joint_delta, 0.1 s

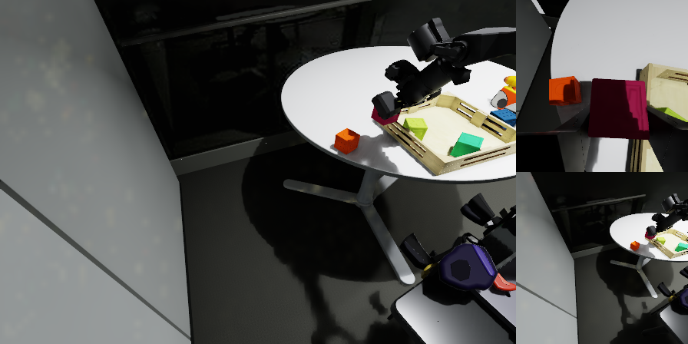R joints -6 130 106 -32 -4 -6, 568 -42 122, 55 2 -83, 3 -100 0, 44. Camera 157 517 527, 66 -25 -71, -43 -90 -9

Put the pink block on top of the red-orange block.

R518512517493492486494
